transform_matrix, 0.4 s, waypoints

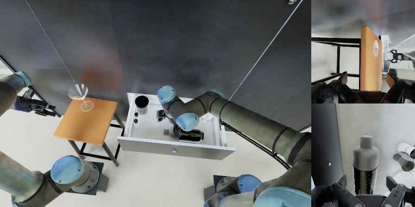R 281 -97 344, 0 -31 -95, 100 1 0, 88. L 293 601 361, 4 -91 -42, -3 -42 91, 88. Camera -104 19 1160, 54 3 -84, 10 -99 3
right matrix: -0.006 1.000 0.000 0.281 0.950 0.006 -0.312 -0.097 -0.312 -0.002 -0.950 0.344; gripper: 0.088
left matrix: 0.999 -0.029 0.044 0.293 0.028 -0.424 -0.905 0.601 0.045 0.905 -0.423 0.361; gripper: 0.088

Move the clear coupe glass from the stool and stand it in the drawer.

right matrix: -0.006 1.000 0.002 0.281 0.968 0.006 -0.253 -0.089 -0.253 0.000 -0.968 0.366
left matrix: 0.999 -0.028 0.045 0.293 0.029 -0.423 -0.905 0.600 0.044 0.905 -0.422 0.361
